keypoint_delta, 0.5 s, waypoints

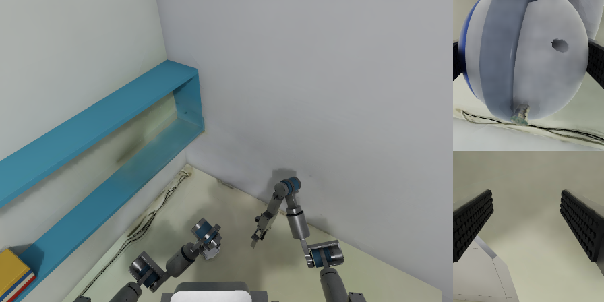R 151 1136 467, -20 96 -20, 67 29 68, 59. L -94 1171 499, -15 90 42, -58 27 -77, 89. Camera 1299, 0 73 69, 100 0 0

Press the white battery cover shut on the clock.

R502500501497500497504502503 L501493498497501496502499503
